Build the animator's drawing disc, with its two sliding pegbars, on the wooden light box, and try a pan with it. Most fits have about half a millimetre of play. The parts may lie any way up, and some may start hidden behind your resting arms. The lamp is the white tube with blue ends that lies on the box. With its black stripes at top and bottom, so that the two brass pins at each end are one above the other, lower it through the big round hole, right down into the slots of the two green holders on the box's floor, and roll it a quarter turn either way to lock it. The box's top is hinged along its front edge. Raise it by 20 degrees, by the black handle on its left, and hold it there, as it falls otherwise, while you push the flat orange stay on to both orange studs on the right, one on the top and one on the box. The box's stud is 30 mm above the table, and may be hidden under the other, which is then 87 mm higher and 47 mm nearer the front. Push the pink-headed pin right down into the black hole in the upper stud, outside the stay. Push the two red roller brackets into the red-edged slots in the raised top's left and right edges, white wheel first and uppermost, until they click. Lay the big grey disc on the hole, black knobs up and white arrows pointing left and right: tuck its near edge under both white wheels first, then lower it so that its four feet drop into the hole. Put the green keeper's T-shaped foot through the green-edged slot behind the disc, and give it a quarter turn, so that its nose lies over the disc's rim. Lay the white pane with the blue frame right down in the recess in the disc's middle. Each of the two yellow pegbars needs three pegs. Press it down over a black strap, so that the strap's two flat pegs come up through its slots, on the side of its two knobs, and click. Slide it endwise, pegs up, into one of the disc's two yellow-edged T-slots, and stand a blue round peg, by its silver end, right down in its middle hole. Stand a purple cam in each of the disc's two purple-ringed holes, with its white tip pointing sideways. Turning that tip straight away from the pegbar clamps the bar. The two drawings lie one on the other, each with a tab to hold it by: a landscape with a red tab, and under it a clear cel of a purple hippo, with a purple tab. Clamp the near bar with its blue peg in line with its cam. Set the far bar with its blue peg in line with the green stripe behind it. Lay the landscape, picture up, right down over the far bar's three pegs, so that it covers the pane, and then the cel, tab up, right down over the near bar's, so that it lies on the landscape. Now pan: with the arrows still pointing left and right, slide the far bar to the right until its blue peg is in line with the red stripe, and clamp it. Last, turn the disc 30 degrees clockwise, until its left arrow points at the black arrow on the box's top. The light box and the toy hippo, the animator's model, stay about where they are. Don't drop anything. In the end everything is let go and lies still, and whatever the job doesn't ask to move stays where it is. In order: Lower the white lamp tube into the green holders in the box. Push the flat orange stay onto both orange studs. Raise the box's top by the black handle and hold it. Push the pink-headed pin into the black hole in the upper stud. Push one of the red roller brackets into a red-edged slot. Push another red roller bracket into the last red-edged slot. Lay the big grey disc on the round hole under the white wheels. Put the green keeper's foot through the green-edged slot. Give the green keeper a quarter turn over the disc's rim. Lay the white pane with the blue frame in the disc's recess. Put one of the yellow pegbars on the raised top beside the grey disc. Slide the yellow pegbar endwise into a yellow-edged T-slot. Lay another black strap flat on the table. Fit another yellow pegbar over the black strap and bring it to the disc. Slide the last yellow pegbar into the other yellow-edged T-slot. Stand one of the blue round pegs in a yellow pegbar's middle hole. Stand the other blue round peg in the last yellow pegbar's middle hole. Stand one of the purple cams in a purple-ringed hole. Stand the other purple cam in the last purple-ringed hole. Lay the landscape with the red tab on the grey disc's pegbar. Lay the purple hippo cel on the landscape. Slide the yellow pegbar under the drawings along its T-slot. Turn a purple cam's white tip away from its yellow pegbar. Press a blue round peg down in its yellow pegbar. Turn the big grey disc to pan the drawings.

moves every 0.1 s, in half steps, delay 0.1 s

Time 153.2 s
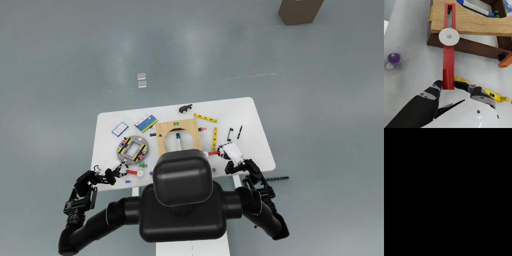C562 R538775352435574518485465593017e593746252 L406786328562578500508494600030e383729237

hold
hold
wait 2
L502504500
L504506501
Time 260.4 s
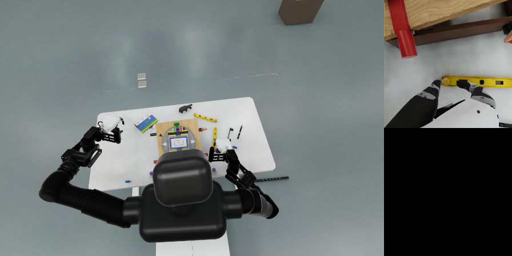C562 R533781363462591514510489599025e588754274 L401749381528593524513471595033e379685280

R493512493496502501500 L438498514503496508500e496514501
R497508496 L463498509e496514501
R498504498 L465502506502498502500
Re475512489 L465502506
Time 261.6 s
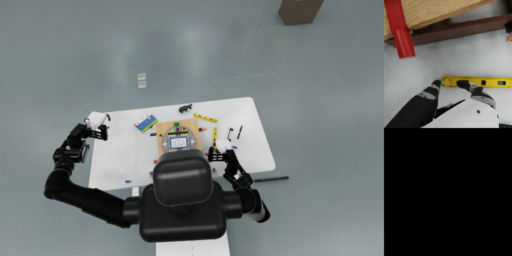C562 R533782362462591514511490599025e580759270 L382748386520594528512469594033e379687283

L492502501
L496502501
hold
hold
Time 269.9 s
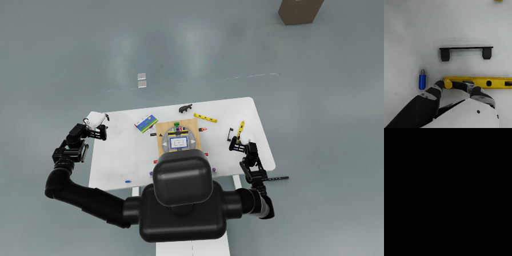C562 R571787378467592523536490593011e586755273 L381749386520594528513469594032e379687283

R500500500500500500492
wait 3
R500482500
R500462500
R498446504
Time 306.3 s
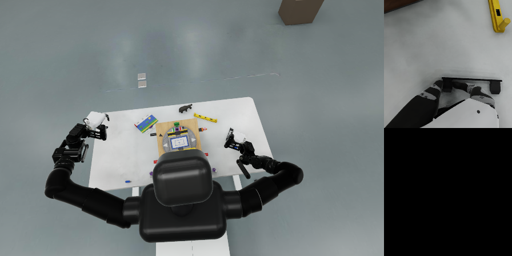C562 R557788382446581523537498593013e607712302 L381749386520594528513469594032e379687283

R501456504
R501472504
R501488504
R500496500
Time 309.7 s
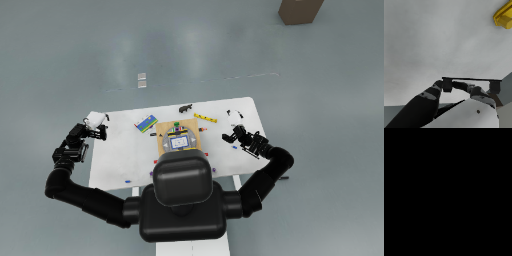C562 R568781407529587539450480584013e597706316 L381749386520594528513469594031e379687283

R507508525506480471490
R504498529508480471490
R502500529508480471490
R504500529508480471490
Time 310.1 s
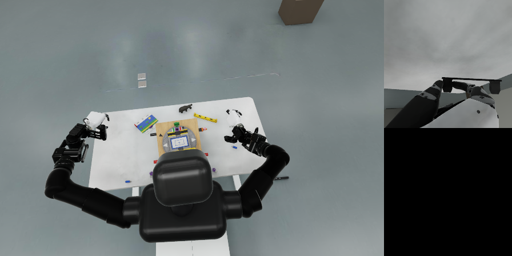C562 R571783412542577547435489575013e594707319 L381749386520594528513469594031e379687283

R504502529506478471490e468490526
R505502527506480471490e464488528
R490486527508488485490
R486500512504494497490
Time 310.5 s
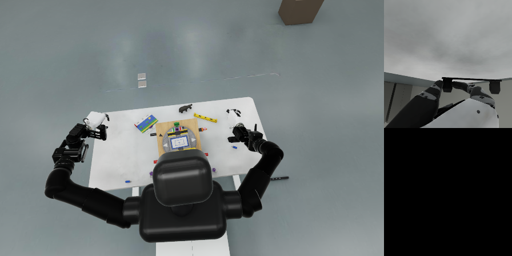C562 R573784417550566556425501566013e589706323 L381749386520594528513469594031e379687283

R494516501
R496522498e478502513
R496518498e476496517
R485502508
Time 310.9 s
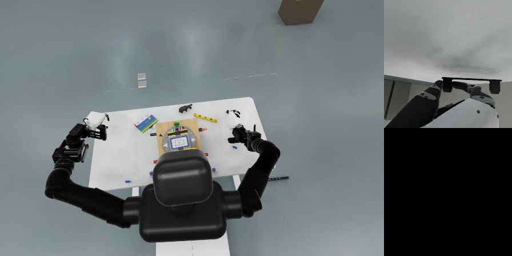C562 R574787417551565557424502565013e586707325 L381749386520594528513469594031e379687283

R489506507
R496514501
R498516498
R496510498e487500506
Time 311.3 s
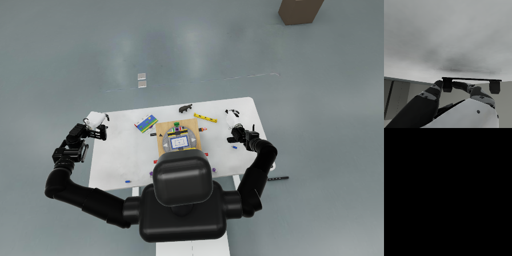C562 R573788418550564558424501565013e584707326 L381749386520594528513469594031e379687283

R496504498e489496507
R489494505
R492498503
R494502501
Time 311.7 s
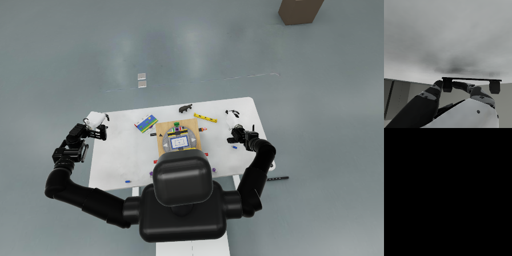C562 R573789418550564558424501565013e583707327 L381749386520594528513469594031e379687283

hold
hold
hold
hold
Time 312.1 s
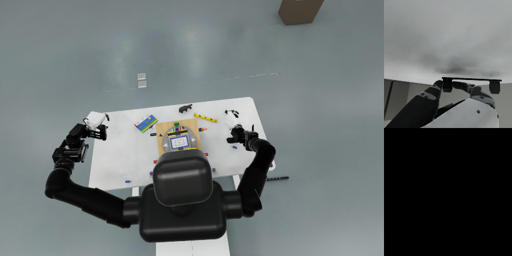C562 R572789418550564558424501564013e583708327 L381749386520594528513469594031e379687283

hold
R502504500
R502510500
R500510498
R498508498
R500504500
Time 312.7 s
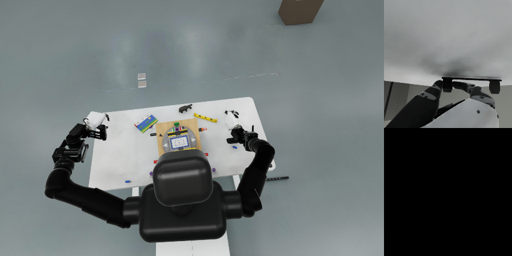C562 R572790418550565558424501564013e582709327 L381749386520594528513469594031e379687283

R500504500
Re489498505
Re491496505
R500500500
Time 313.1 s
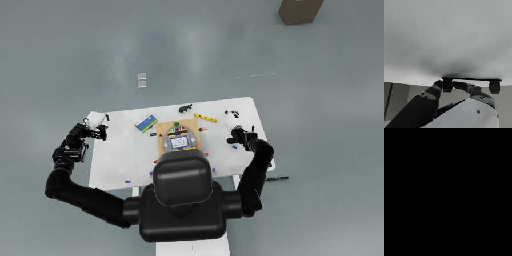C562 R573791418550564558424501565013e581709328 L381749386520594528513469594031e379687283

hold
hold
hold
R504500499500500500524
R504500501500502500524
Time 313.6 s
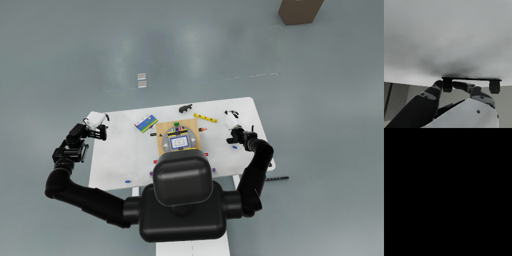C562 R572791418550565558423501564014e581709328 L381749386520594528513469594031e379687283

R502500500500502500515
R500498500502500500505
R498498502
hold
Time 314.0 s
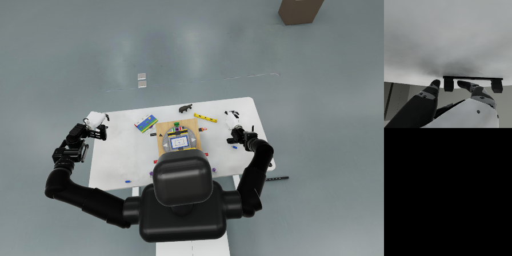C562 R573791418550564558424501565028e581708328 L381749386520594528513469594031e379687283

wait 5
R500482500
R500464498
R498454502497504506500
R494456501494506513500
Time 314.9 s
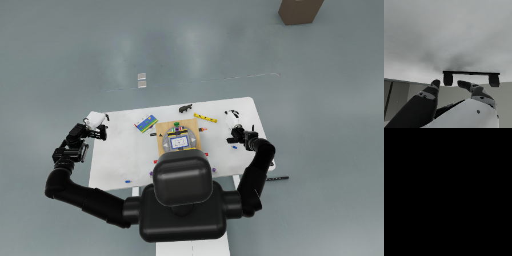C562 R572787417549566557424501565028e582705328 L381749386520594528513469594031e379687283

R482468502489510521488
R476484501486514526488
R470490500486514528495
R472494496484512528500
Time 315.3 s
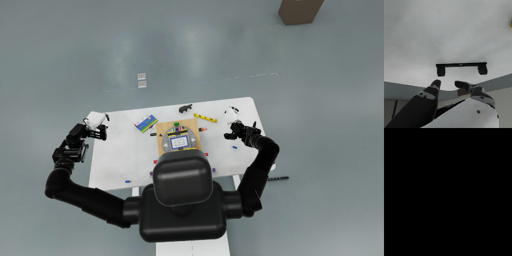C562 R567783417541578547430494571021e584701327 L381749386520594528513469594031e379687283

R474492499484512528500
R476492501486514528500
R476494501486514528500
R474498497484514528500
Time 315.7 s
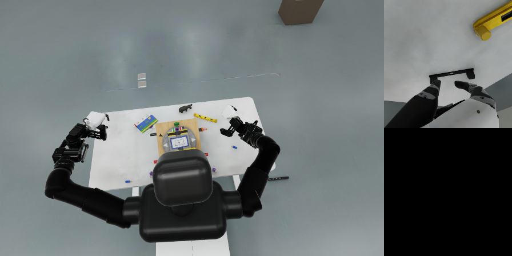C562 R560781417526590535439488578021e584700327 L381749386520594528513469594031e379687283

R474500497485514526500
R472498496484512528500
R472500496484512528500
R474500497484514528500
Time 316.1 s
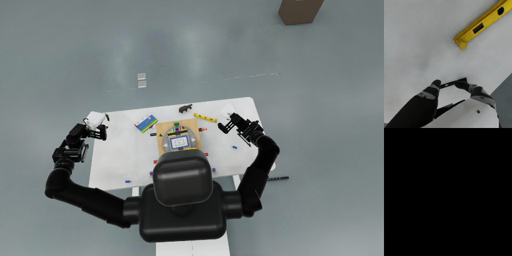C562 R553780416508597522450485585021e584701327 L381749386520594528513469594031e379687283

R470502496484514528500
R470502496484512528500
R471502494482512528500
R471502494482512528500
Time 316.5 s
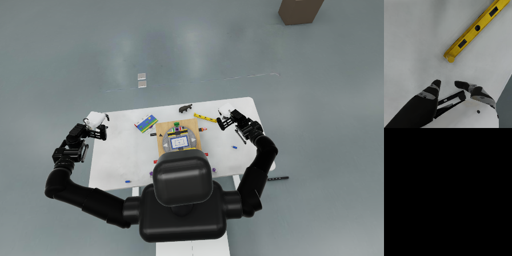C562 R547779416488599511462485591021e583704327 L381749386520594528513469594031e379687283

R468502496484512528500
R472502496485512526500
R484504496490508517500
R492512497497502506500e500518498
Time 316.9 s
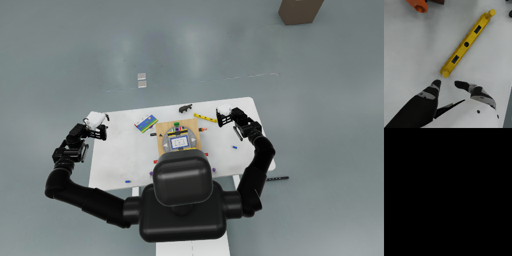C562 R541778416470595503473489596021e582707328 L381749386520594528513469594031e379687283

R496518498
R501524494
R498518498
R496514499
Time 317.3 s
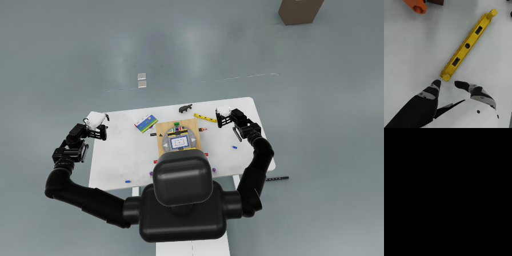C562 R540781416468595502474489596021e581710328 L381749386520594528513469594031e379687283

R496514499
R498514498
R498512498
R498508498
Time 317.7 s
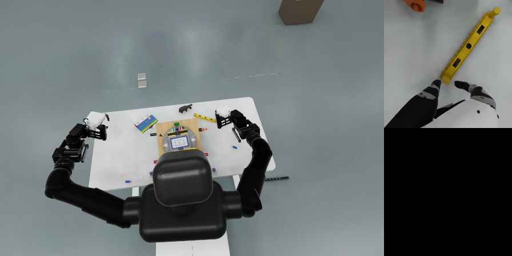C562 R540783416468595502474489596021e580711328 L381749386520594528513469594031e379687283

hold
hold
hold
R500504502
R498508502
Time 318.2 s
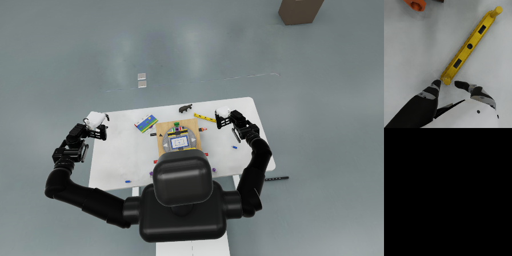C562 R540784416468595502473489596021e580712328 L381749386520594528513469594031e379687283

R498508500
R498510500
R498510504
R498508502
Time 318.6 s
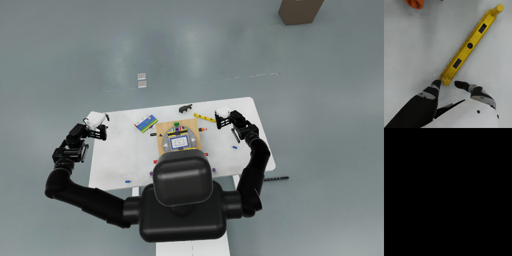C562 R540785416468595502474489596021e579713328 L381749386520594528513469594031e379687283

R498504500
hold
hold
hold
R500500500500500500481
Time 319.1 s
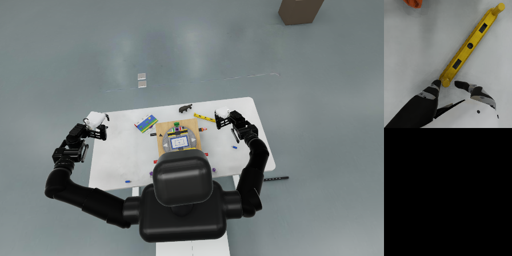C562 R539786416468595502473489596021e578714328 L381749386520594528513469594031e379687283

R500500500500500500481
R500500500500500500493
R500500500500500500493
R500500500500500500493
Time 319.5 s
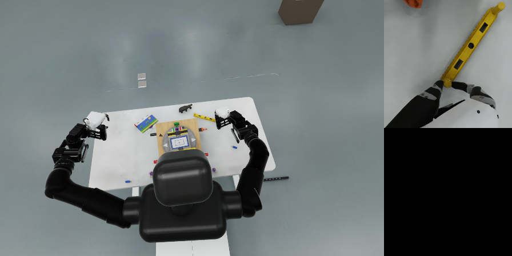C562 R539786416468595502473489596011e578713328 L381749386520594528513469594031e379687283

R500486500
R500470500
R502458502
R503456504
R501470504
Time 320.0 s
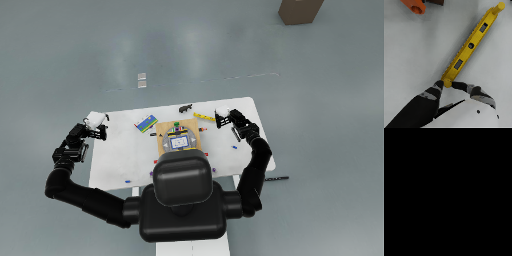C562 R539782416469595501473490596011e580711328 L381749386520594528513469594031e379687283

R501484504
R502494502
R502496502
R500496502
R500496502
hold
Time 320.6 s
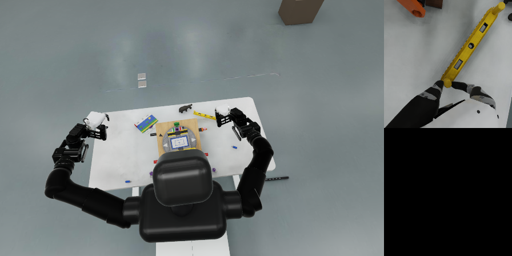C562 R539779416468595502473489596011e581709328 L381749386520594528513469594031e379687283

hold
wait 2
R502474498
R504450499
R534460500500510500492
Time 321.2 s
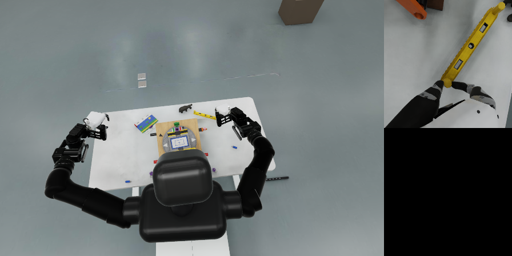C562 R539776416468595501473490596011e582707327 L381749386520594528513469594031e379687283

R563486498500518500492
R569504495498518500492
R569506495498520502492
R571504493498520502492
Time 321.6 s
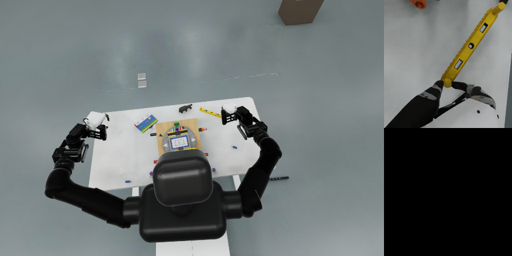C562 R550773416468595504484490598011e588704324 L381749386520594528513469594031e379687283

R568506493498518502492
R567506495500520502492
R571506493500520500492
R568506491498518500492
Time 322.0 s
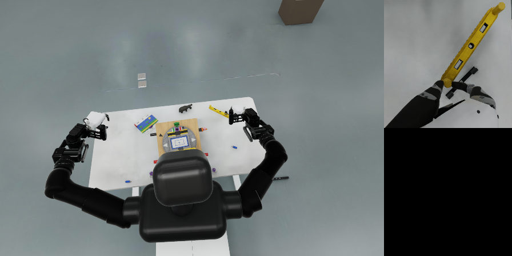C562 R564773415468594508498491600011e593703321 L381749386520594528513469594031e379687283

R559504494498516502492e521510480
R551504495498514502492e516512484
R552516491496514499492
R539510493498510500492
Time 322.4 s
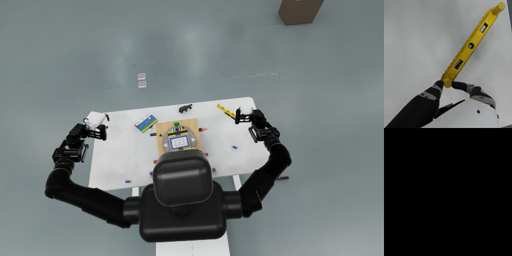C562 R575773414468594511509492599011e596704317 L381749386520594528513469594031e379687283

R527504495500506500492
R514510498
R506516499
R498518500
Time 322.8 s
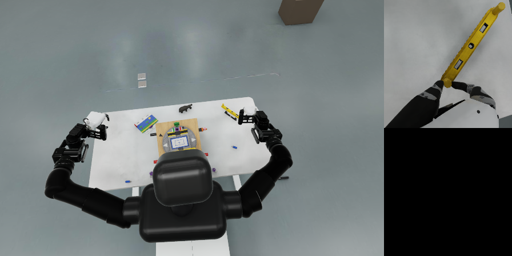C562 R580775414468594512513492599011e597705316 L381749386520594528513469594031e379687283

R496518499
R496516499
R498516498
R498518498
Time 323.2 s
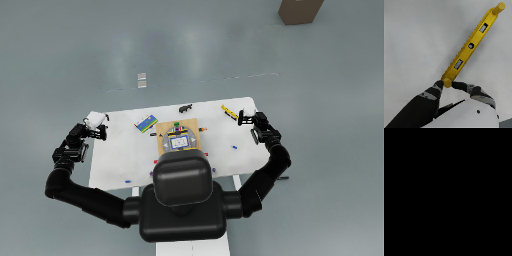C562 R580777414468594512514492599011e597706317 L381749386520594528513469594031e379687283

R498514498
R498508498
R498504500
R498504500
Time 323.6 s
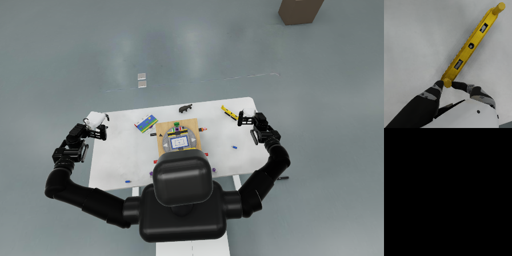C562 R579779414468594512514492599011e596707317 L381749386520594528513469594031e379687283

R498504500
R498504498
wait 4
R502500500502502496492
R502500500505504493492
R502504500503502494492
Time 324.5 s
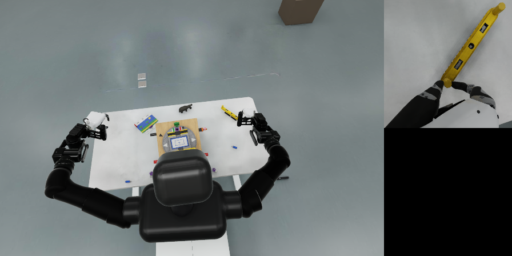C562 R579779414470594513514491599011e596707317 L381749386520594528513469594031e379687283

R502508500
R500510500
R498510500
R498512500
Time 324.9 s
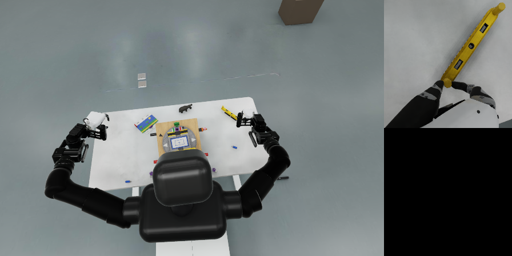C562 R580781414472595514514490598011e596708317 L381749386520594528513469594031e379687283

R500510500
R498512500
R500512502
R498512502
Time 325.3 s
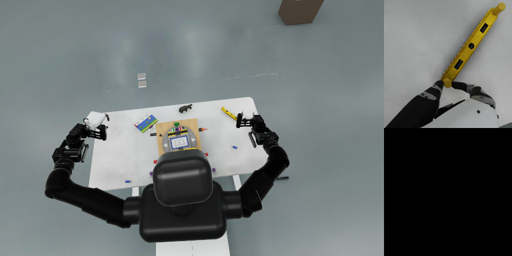C562 R580782414472595514514490598011e596709317 L381749386520594528513469594031e379687283

R498512500498500498492
R498514500
R498514500
R498512500
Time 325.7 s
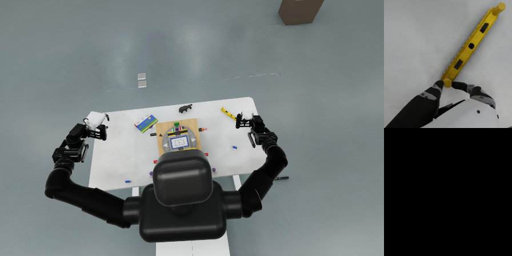C562 R580785414472595514514490598011e595710318 L381749386520594528513469594031e379687283

R498508500
R498506500
R500508500
R500510500
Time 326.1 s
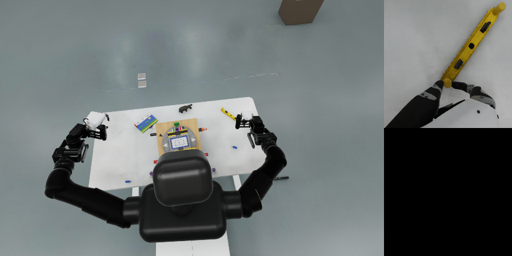C562 R580786414472595514514490598011e594711318 L381749386520594528513469594031e379687283

R498510498
R499508496
R499508496
R500500500500500500492
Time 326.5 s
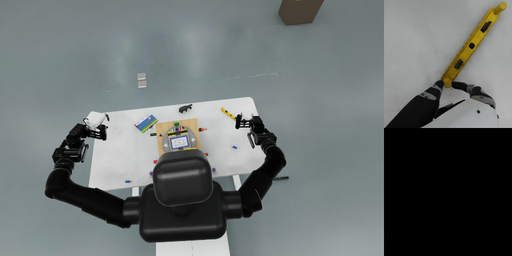C562 R580786414472595514514489598011e594712318 L381749386520594528513469594031e379687283

hold
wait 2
R500480500
R500460500
R501444504
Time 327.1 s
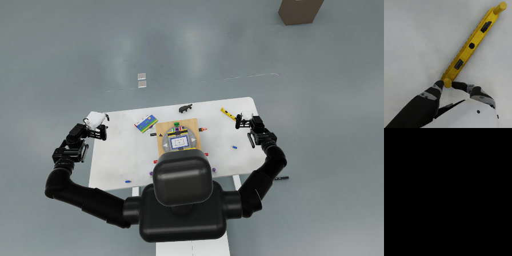C562 R579785414472595513514491599011e595710318 L381749386520594528513469594031e379687283

R503442504
R503464504
R503482504
R500496502
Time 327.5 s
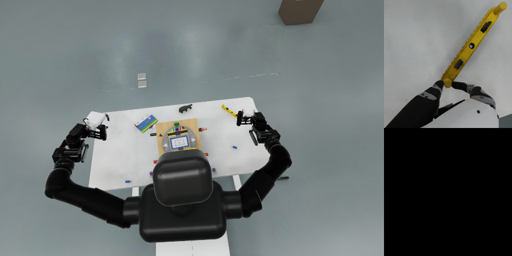C562 R580777414472595514514490598011e597706317 L381749386520594528513469594031e379687283

R500496502
R500496502
R498496502
hold
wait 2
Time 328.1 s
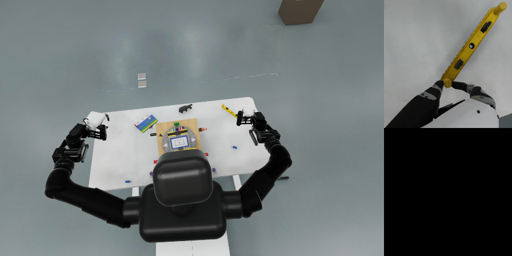C562 R580776414472595514514490598011e597705316 L381749386520594528513469594031e379687283

hold
R481470493502496500492
R460442485504490499492
R444424481506486499492
R437422476506486499492
R429426473508482497492
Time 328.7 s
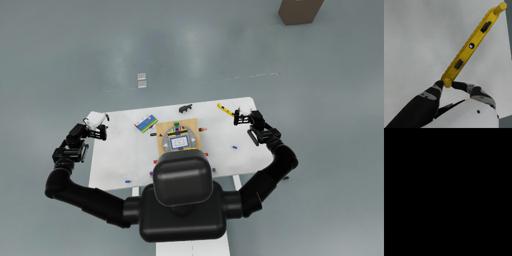C562 R570766410471595514507488599011e600699313 L381749386520594528513469594031e379687283

R423430472508480497492
R419436469508480497492
R415438469508480497492
R425452470506482499492
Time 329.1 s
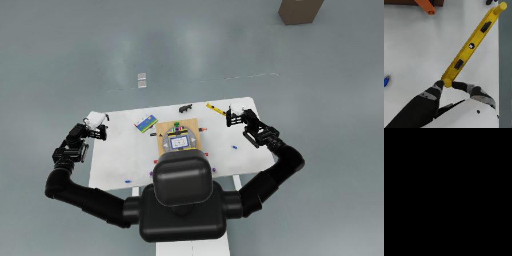C562 R554753404471595515494482598011e602693310 L381749386520594528513469594031e379687283

R435462475506484499492e500500498
R441468476506486497492e500502502
R441482472502486496492
R437480474504486497492
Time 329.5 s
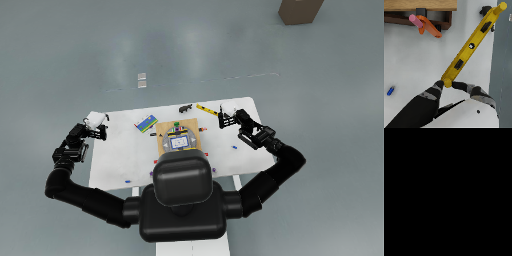C562 R540745398471594516483478596011e602692310 L381749386520594528513469594031e379687283

R432472477506484499492
R431476475506484499492
R431480473506484499492
R431482473504484499492
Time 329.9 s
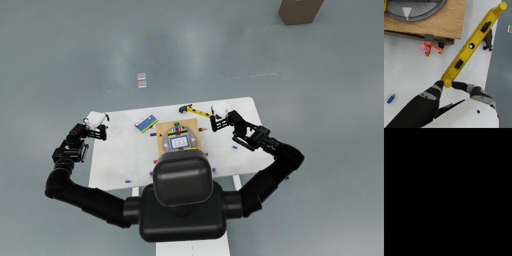C562 R528740393470594517473475593011e600691312 L381749386520594528513469594031e379687283

R431484475506484497492
R427486472506482497492
R427488470506482499492
R429490473506484499492
